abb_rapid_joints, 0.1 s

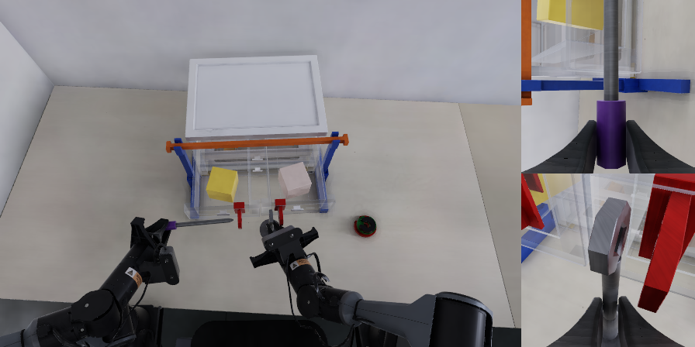R joints 66 88 -29 71 -41 -40, 227 -25 142, 77 40 -50, 46 -89 2, 10. L joints -69 32 -15 61 50 -2, 197 220 204, 84 -22 -50, -53 -7 -85, 19. Camera 10 -6 937, 41 2 -91, 5 -100 0
T_ROB_R: MoveAbsJ [66.0,87.8,-28.7,71.5,-40.9,-40.3], vmax, fine, tool0;
T_ROB_R: g_MoveTo 9.8;
T_ROB_L: MoveAbsJ [-68.7,32.2,-14.5,60.8,49.8,-2.0], vmax, fine, tool0;
T_ROB_L: g_MoveTo 18.8;

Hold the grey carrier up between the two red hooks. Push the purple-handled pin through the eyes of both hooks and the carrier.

T_ROB_R: MoveAbsJ [66.2,87.6,-29.1,71.1,-40.6,-39.9], vmax, fine, tool0;
T_ROB_R: g_MoveTo 0.0;
T_ROB_L: MoveAbsJ [-67.5,31.9,-14.5,60.7,47.9,-1.2], vmax, fine, tool0;
T_ROB_L: g_MoveTo 0.0;
